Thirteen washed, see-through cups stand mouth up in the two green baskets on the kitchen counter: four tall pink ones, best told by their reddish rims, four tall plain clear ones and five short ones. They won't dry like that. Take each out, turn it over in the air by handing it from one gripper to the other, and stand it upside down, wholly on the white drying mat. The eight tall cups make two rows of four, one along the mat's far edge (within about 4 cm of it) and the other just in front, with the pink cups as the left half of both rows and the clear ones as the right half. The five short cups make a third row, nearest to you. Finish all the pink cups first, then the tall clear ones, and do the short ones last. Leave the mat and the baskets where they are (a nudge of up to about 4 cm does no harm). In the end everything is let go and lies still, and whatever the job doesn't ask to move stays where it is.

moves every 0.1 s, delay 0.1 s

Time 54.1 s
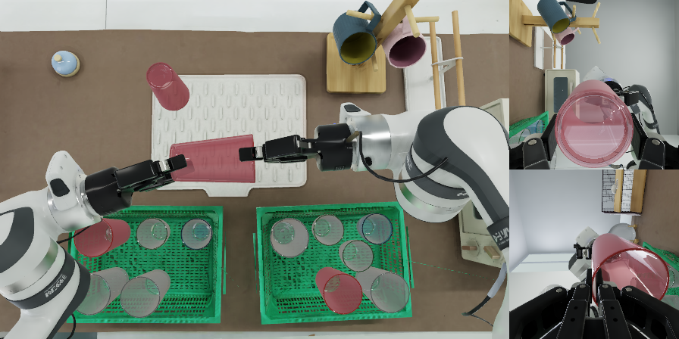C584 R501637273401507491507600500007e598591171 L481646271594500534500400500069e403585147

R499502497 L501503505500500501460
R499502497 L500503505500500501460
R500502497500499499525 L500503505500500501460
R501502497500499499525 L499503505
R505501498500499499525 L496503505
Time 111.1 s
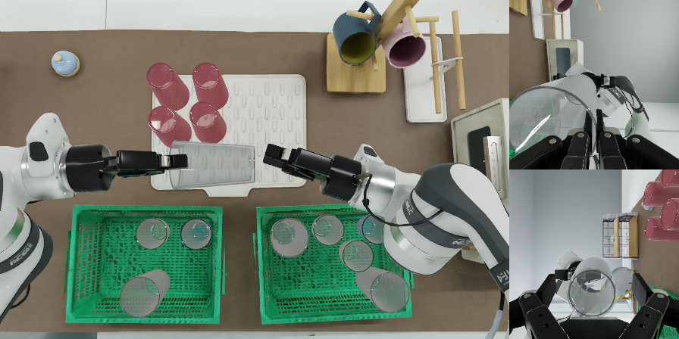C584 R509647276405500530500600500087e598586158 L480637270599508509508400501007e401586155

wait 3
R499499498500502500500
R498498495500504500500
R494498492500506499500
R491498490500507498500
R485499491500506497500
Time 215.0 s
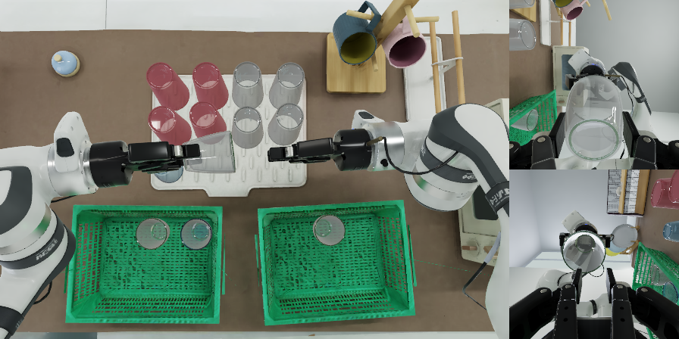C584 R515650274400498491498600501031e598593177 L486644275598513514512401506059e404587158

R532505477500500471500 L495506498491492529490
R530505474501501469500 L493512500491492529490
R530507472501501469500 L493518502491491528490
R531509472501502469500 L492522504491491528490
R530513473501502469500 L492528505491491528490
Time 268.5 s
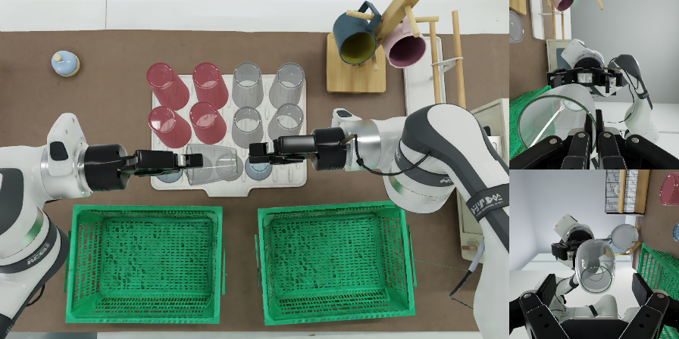C584 R502646274400499492499600499087e597593177 L486639271599508509508400501006e402586156

R475500496
R470502498
R473502500
R477502501
R486502504501501499460
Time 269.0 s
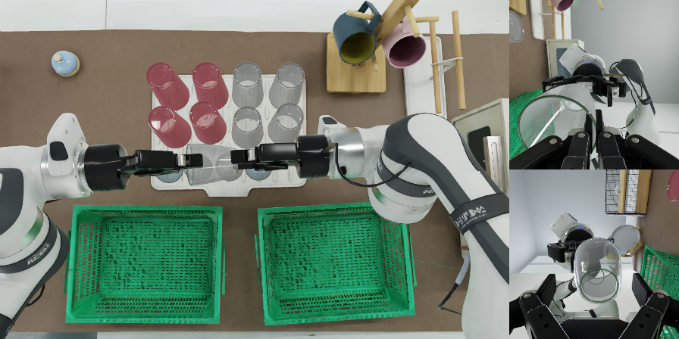C584 R494646271400500493500600499087e596593175 L486639271599508509508400501006e402586156

R492501506501501499460
R496501507501500499460
R497500506501500499460
R497499505501500500460 L501502499
R498499505501500500460 L501502499
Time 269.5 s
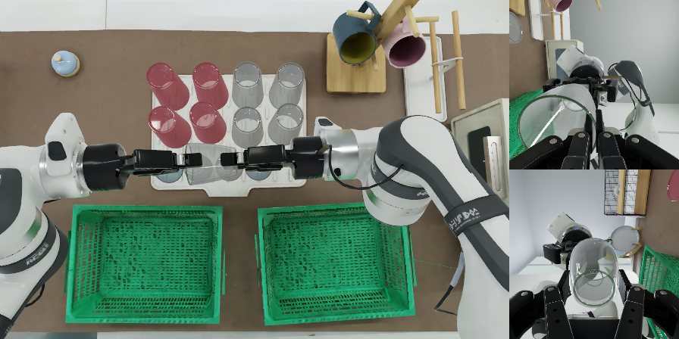C584 R492646271400501494501600499058e595593175 L486638271599508509508400500006e402586156

R498499505501500500460 L501502499
R499499505 L501502499
R500499505 L500502499499500500526
R500499506 L499502498499500500526
R503499506 L497502498499500500526
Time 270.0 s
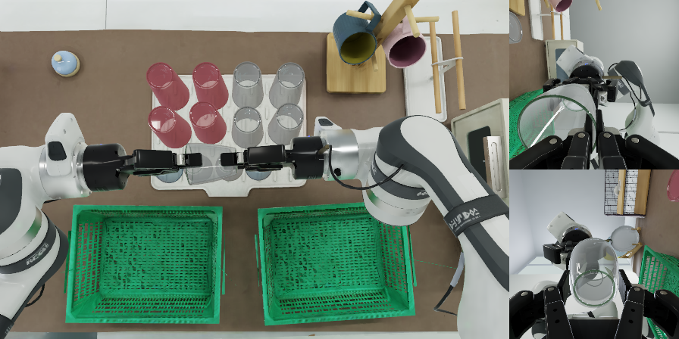C584 R493646271400501494501600499058e595593175 L486638271599508509508400500012e402586156

R506499506 L494502498499500500513
R506499505 L483501498
R506499503 L472501497
R504499502501498497490 L459501495
R503499500502496494490 L450503492
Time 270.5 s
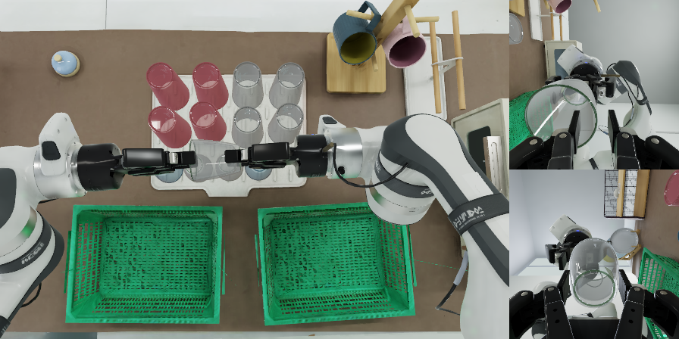C584 R494646273400501495501600500058e596593175 L482638272599506510506400501032e401586156

R502500500502496493490 L457503491
R505500500504494486490 L457503490
R508500502506493481490 L457504490
R507499505505494482490 L464505491500502503500
R512497507505494479490 L460505491
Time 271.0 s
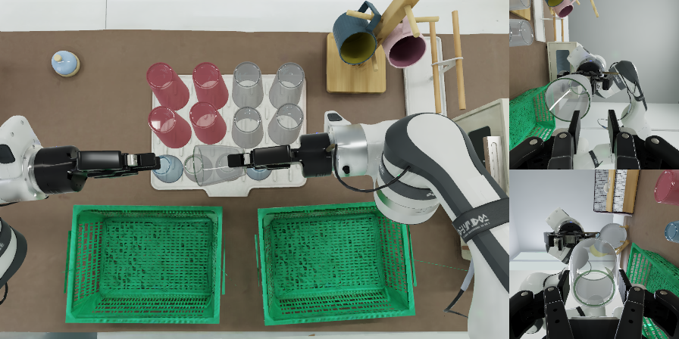C584 R497647271401512491511599506058e596592173 L467637270599505510505400501032e397586154

R517500508506494476490 L458505491
R523503509507493473490 L458505491500501502500
R526504510507493472490 L458505492
R528507511507493472490 L466506492500501501540
R529510511508494472490 L472506492500501502540
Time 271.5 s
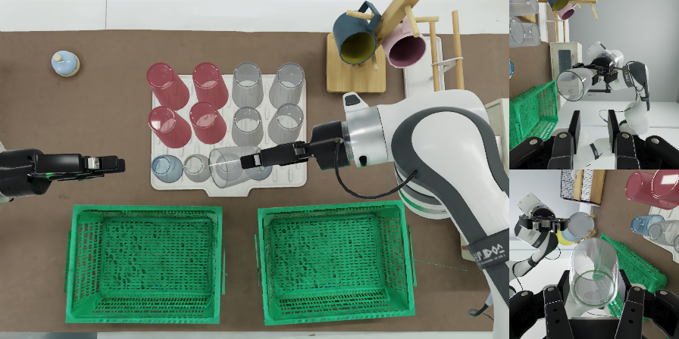C584 R505648271410540485538591517058e597591171 L452637269599505510505400501032e394586153

R529514510508493472490 L481507493499502502540
R530517510508493472490 L486507494499502502540
R530521510507494472490 L491507495499502502528
R531525510507494472490 L493508496500501502514
R532529510508494472490 L494509497
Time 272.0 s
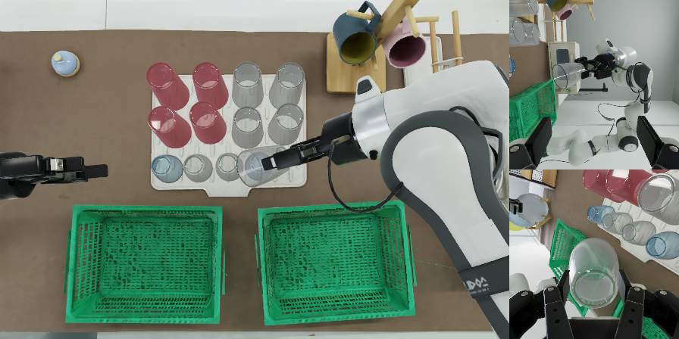C584 R516654272430569484562571532058e597590170 L447636268599503510503400500087e393586152

R532533511508494471490 L495509497500501502500
R531536513508495472490 L495508497
R529538515509495472490 L495507498499501501500
R521529515507497479490 L494507498
R519534514507497479490 L494507499
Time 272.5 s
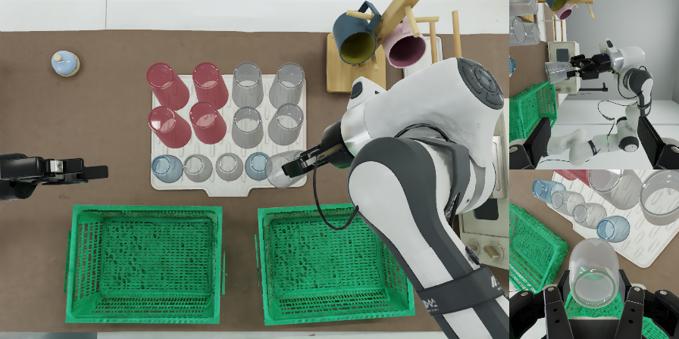C584 R528666273457589486577544546058e596590170 L447637267599502510502400500087e393586152

R521539514508497478490 L494507499
R517533514507498482490 L495507500
R515536513507498480490 L495507500499501500500
R516539513508497478490 L495507500
R514543513509497478490 L495507500
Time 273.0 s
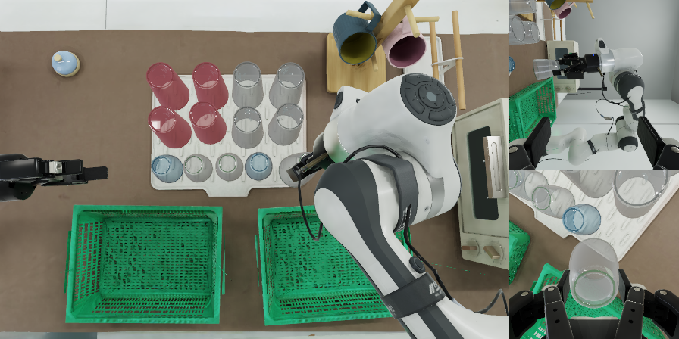C584 R534678273479597491581523554058e594591171 L447637267600502509502400500087e393586152

R510545513508497480490 L495508502
R506543513507498485490 L496508502500500500500
R505541513505500489490 L496508503
R504536514504501493490 L495508503
R504533514504501495490 L495507504
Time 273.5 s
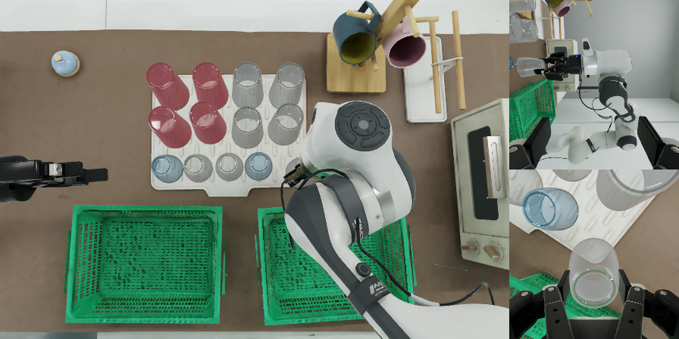C584 R537693273497600496581505558058e591593173 L447637266600501509501400500087e393586152

R501527515504501496490 L495507504
R499523515504501496490 L496507504
R499516514504501496490 L496507504
R495512515504501496490 L496507504
R493510515503502496490 L496507504499500499500
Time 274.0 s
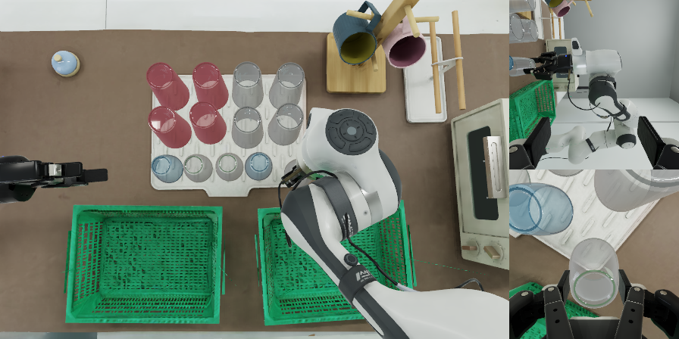C584 R537701274497600496581504559058e589594176 L447637266600501509501400500087e393586152

R492509516503502496490 L496507504
R493508517503502496490 L496506505
R492507519504501496490 L497506505
R491506520504501496490 L498505505
R490506521504501496490 L498505505
